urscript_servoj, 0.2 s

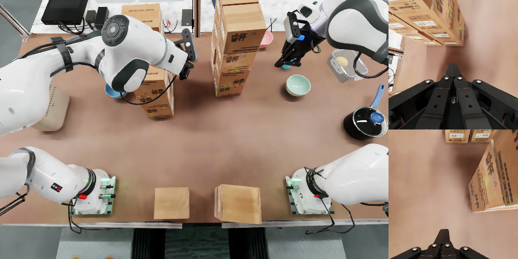R joints 35 -26 -12 -128 11 111 -70, 399 -298 420, 2 31 -95, 100 2 3, 0. L joints -31 -15 -22 -128 -5 149 32, 383 40 432, 39 -42 -82, -92 -20 -33, 1. Camera -96 15 1025, 36 1 -93, 0 -100 -1
servoj([0.6087, -0.4539, -0.2031, -2.2388, 0.2007, 1.9386, -1.2220]) # right
rq_move(255) # right
servoj([-0.5444, -0.2581, -0.3770, -2.2310, -0.0818, 2.5964, 0.5613]) # left
rq_move(254) # left

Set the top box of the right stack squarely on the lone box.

servoj([0.6155, -0.2260, -0.3314, -1.9710, 0.2479, 1.8726, -1.4010]) # right
servoj([-0.5038, 0.0420, -0.3623, -1.8825, -0.0441, 2.4979, 0.5832]) # left
rq_move(255) # left
